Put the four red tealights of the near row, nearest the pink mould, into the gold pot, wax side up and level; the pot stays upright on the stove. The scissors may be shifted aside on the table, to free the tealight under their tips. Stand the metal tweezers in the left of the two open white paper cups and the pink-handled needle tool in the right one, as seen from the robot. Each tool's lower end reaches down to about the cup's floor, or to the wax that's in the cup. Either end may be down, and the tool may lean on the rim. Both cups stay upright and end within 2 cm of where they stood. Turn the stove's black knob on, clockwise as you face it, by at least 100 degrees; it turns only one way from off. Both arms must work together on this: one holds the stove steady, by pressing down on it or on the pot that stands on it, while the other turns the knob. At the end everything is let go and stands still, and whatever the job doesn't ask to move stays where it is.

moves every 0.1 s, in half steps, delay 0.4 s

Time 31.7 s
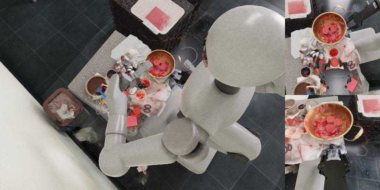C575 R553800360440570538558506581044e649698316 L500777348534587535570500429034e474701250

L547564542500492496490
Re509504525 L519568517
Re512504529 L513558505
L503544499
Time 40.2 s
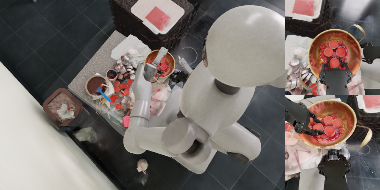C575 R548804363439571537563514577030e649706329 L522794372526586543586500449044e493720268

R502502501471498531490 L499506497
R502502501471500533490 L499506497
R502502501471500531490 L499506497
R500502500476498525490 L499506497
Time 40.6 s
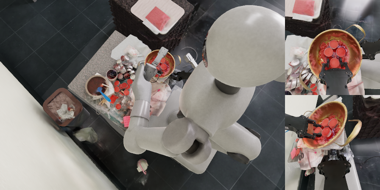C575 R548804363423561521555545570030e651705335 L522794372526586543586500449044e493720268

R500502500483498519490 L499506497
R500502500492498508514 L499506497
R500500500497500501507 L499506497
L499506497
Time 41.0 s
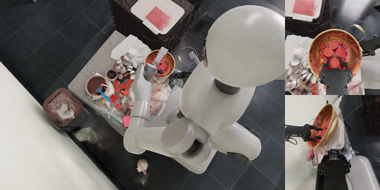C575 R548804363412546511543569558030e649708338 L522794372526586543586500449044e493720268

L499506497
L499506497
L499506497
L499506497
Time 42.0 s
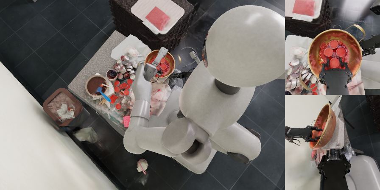C575 R549804363409542507539575554038e648708339 L522794372526586543586500449044e493720268

R495486491535500465500 L499506497
R494490489535500465500 L499506497
R489492489535500465500 L499506497
R489494489535500465500 L499506497
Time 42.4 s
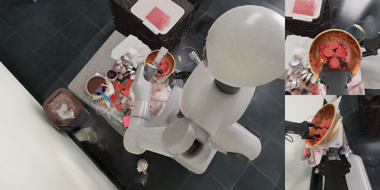C575 R551804364418555516550556566042e652704337 L522794372526586543586500449044e493720268

R487494490533500468500 L499506497
R484496491530500469500 L499506497
R484500496520500478500 L499506497
R484502497511500489500 L499506497
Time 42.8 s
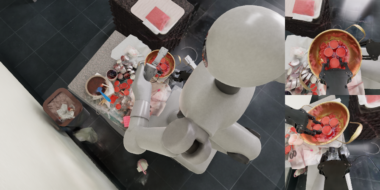C575 R551803363436569534561519577042e652702331 L522794372526586543586500449044e493720268

R490508504508500492500 L499506497
R487512505507500494500 L499506497
R491508505505500498478 L499506497
R496504498500500500478 L499506497
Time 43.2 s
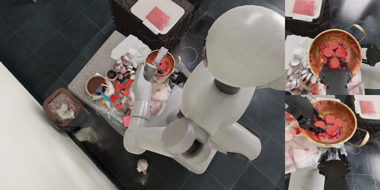C575 R549803362450573547562492578042e647706326 L522794372526586543586500449044e493720268

R498500499500500500486 L499506497
R498500499500500500491 L499506497
R498500499500500500491 L499506497
R498500499500500500491 L499506497
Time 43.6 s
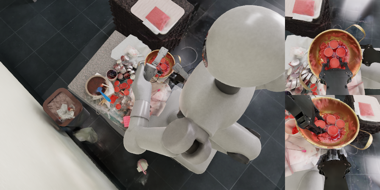C575 R548805363453573550562486578032e644709325 L522794372526586543586500449044e493720268

R500500500493500506490 L499506497
R500500500486500513490 L499506497
R500500500477500523490 L499506497
R500500500471498531490e528484536 L499506497
R500500500471498533490e527484540 L499506497
R500500500471498531490 L499506497
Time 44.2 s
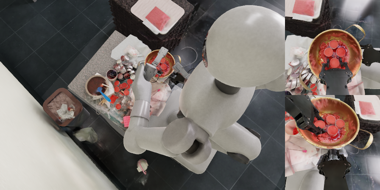C575 R548805363451573548563491578030e645708326 L522794372526586543586500449044e493720268

R500500500470498531490 L499506497
R500500500470498531490 L499506497
R500500500471498531490 L499506497
R500500500471498533490 L499506497
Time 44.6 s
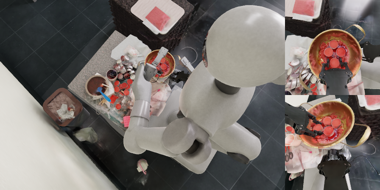C575 R548805363435569533562522576030e650705332 L522794372526586543586500449044e493720268

R500500500471498533490 L499506497
R500500500471498531490 L499506497
R500500500478498526490 L499506497
R500500500483498519490 L499506497
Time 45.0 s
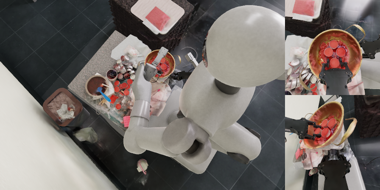C575 R548804363420557518553553567030e651705337 L522794372526586543586500449044e493720268

R500500500492498509490 L499506497
L499506497
L499506497
L499506497
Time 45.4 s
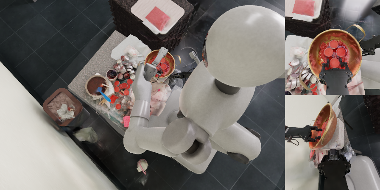C575 R548804364410543509541573555030e649708340 L522794372526586543586500449044e493720268

L499506497
L499506497
L499506497
L499506497
L499506497
L499506497
L499506497
L499506497
L499506497
R500500500500500500514 L499506497
R500500500500500500507 L499506497
L499506497
L499506497
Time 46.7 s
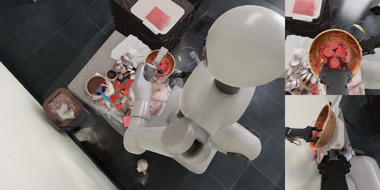C575 R548804364408540507537576553030e648710341 L522794372526586543586500449044e493720268

L499506497
L499506497
L499506497
R511496500504500495505 L496484494499502502500
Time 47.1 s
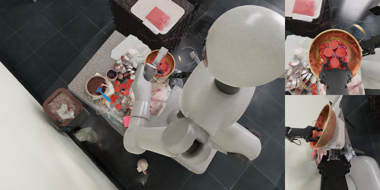C575 R548804363408539507537576553037e648709341 L522794372526586543586500449044e493720267

R520490498508500492505 L495460491
R537478494515500485505 L491432492501510503500
R547472492520500478500 L490412493503516503500
R544472488532492477500 L482426471500532511500
R538476488541486476500 L484442452497548516500
R533478488544482478500 L475464437498556521500
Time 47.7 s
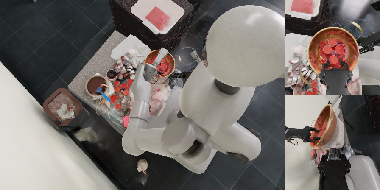C575 R551803363410544509541572556041e650706340 L522791369526588540585499447044e490718266

R532482485549478477500 L477476427498558521500
R527486488549478477500 L482494420496556520500
R523488488546480478500 L489504424494558519500
R515490491535486484500 L494524417494558519500
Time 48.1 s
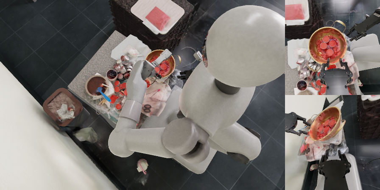C575 R558799362418554516547550573042e657697339 L520780361529590531572501431044e480709265

R510494491523490488500 L498536412495558517500e486478487
R505498493511496494500 L505554426493556517491e499494508
L512566451493556517491
L513562479495544511486
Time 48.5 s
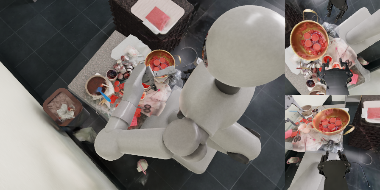C575 R564796360425561525538508592042e661690338 L516781341525596513532505405044e470696263

L511552500497528507491
L508526508500514504495
L509502508503506499500
L507494509
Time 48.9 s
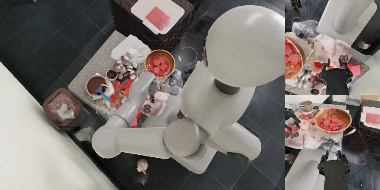C575 R565795360426562528535500594042e661689336 L516793326515599500493501400035e469694265

L505494509
L505494509
L505494509
L505496509
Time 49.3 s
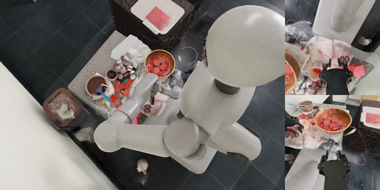C575 R565795359426562528535500594042e661689336 L517799326512599497484499401028e471696270

L502496505
L502498505
hold
hold
hold
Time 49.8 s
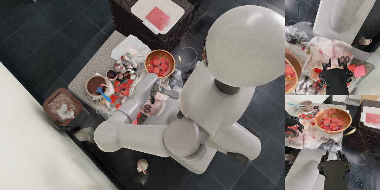C575 R565795359426562528535500594042e661689336 L517798326512599498484500401028e471696270

hold
L502512501
L504524502
L510538496
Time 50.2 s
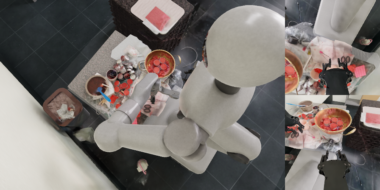C575 R565795359426562528535500594042e661689336 L518798327513599498483500401028e471696270

L513546495498502499500
L511540494
L509534495
L504526495
L502522494
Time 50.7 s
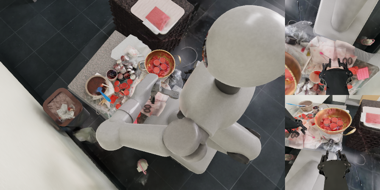C575 R565795359426562528535500594042e661689336 L518802328512599499483501401028e472698271

L494514498
L488508497
L493506497499500502492
L494504498499500502492
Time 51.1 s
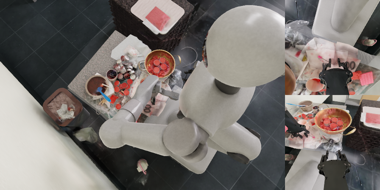C575 R565795359426562528535500594042e661689336 L519809328512599499483501402028e475701273

L499504497498500499474
L502502496498500499478
L502502496500500500485
L502502496500500500485
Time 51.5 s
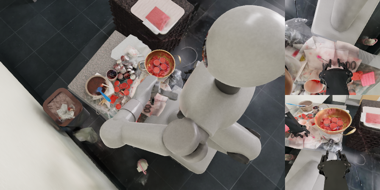C575 R565795359426562528535500594042e661689336 L517811328512599498482501402026e475702273

L502502496500500500485
L509496495
L517490492
L516468494
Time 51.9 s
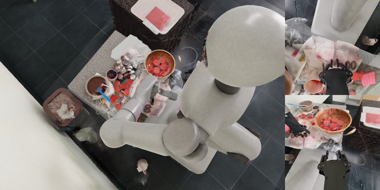C575 R565795359426562528535500594042e661689336 L517811328512599498482500402015e475702273

L509448495
L502452501
L500464500
L500482500
L499492502
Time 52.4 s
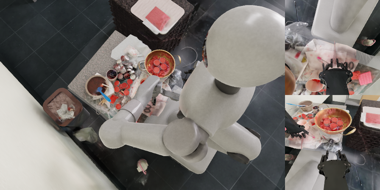C575 R565795359426562528535500594042e661689336 L520808326512599498482500402015e475701272

hold
hold
hold
hold
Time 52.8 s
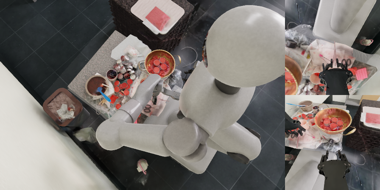C575 R565795359426562528535500594042e661689336 L520801326512599498482500402015e472698271

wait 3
L485488504500500504490
L469476506501500507490
L435460516506498522490
L406450521508498538490
L393446522509498545490
L388446524511498550490
L397452523510500552490e490442548
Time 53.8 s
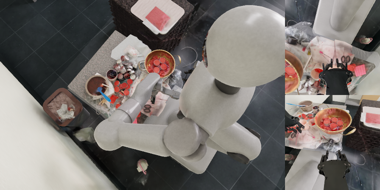C575 R565795359426562528535500594042e661689336 L515797327507600499483500402015e471695271

L409460520510502552490e501444564
L435480514508502543490
L465502507505502530490
L483534504502502516490
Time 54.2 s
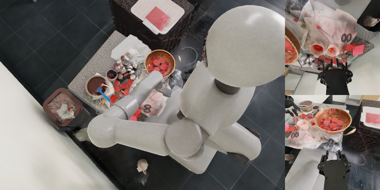C575 R565795359426562528535500594042e661689336 L492786332473596505486502401015e467686275

L496558500
L503556497
L508544497
L512530498
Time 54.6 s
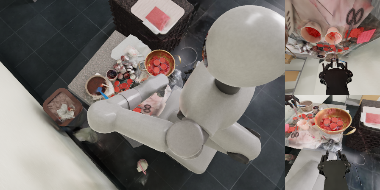C575 R565795359426562528535500594042e661689336 L480784334448585511485503401015e469681285

L514524497
L516520498
L516520498
L509512499500500500514
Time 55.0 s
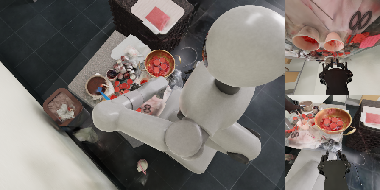C575 R565795359426562528535500594042e661689336 L480793334447584511485503401015e472687286

L504506500500500500509
L503504499500500500506
hold
hold
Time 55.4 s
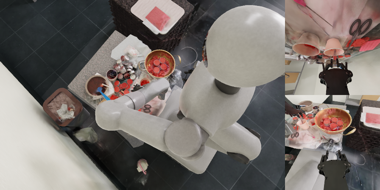C575 R565795359426562528535500594042e661689336 L483796334447584511485503401015e474690287

hold
hold
hold
hold
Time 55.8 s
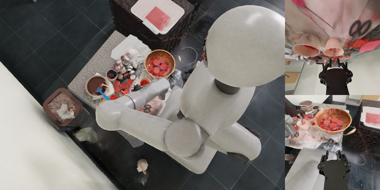C575 R565795359426562528535500594042e661689336 L483797334447584510485503401023e474691287

hold
L504482500
L510466498
L519454502
L523452501501496498500
L538462503506480485500
L550472506513466475500
L559482504514458471500
L566486502513456469500
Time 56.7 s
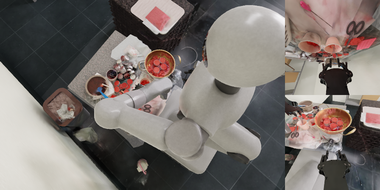C575 R565795359426562528535500594042e661689336 L486792333447584510486503401023e473687288

L572496500513456469500
L574504501513454469500e530592430
L584518497514454467500
L594532488513454464500
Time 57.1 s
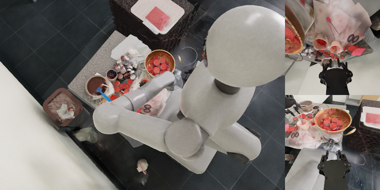C575 R565795359426562528535500594042e661689336 L497785334460592505513511401023e473690283

L572544489509458469495
L546552494507462475495
L519554497505474483492
L504550495501484487494
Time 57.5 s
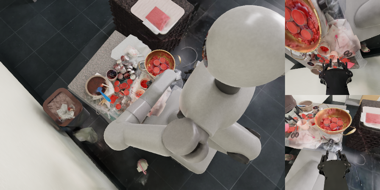C575 R565795359426562528535500594042e661689336 L511787335479598507546516412023e480708270

L497528497500492496500
L499508497
hold
hold
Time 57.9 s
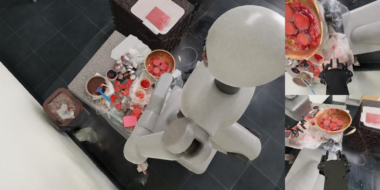C575 R565795359426562528535500594042e661689336 L519797335493599509566511426016e494722258

hold
L498512504500502500500
L498524506500504500500
L497536503499506497500
L497542503501508498500
L497538503
